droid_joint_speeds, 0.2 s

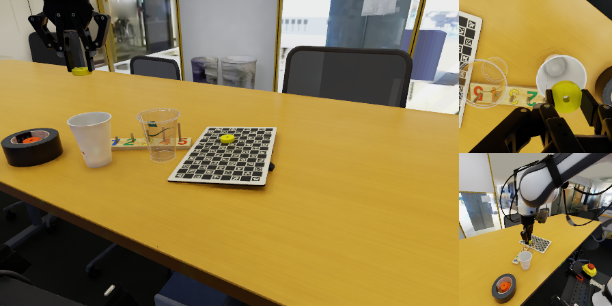R joints 9 -13 7 -135 1 123 -12, 453 126 222, -1 0 -100, -45 89 0, 35. Camera -6 -369 332, 83 34 -44, 37 -93 -1

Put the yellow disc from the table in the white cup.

[0.00, 0.28, 0.01, -0.22, -0.06, 0.52, 0.06, 1.00]
